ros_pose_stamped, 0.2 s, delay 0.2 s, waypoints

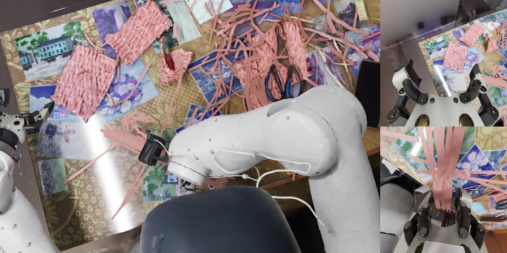R 267 -11 86, -1 1 -100, 85 -53 -1, 54. L 465 344 215, 81 -22 -54, -26 -97 1, 121. Camera 188 11 1251, 15 -2 -99, -15 -99 0
right_pose: {position: {x: 0.2674, y: -0.0112, z: 0.0862}, orientation: {x: -0.876, y: -0.483, z: 0.003, w: 0.006}}
right_gripper: {position: 0.0536}
left_pose: {position: {x: 0.4648, y: 0.3442, z: 0.2145}, orientation: {x: 0.871, y: -0.114, z: 0.474, w: 0.066}}
left_gripper: {position: 0.1206}

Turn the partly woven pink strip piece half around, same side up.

right_pose: {position: {x: 0.3026, y: -0.0330, z: 0.0856}, orientation: {x: -0.714, y: -0.701, z: 0.002, w: 0.003}}
right_gripper: {position: 0.0137}
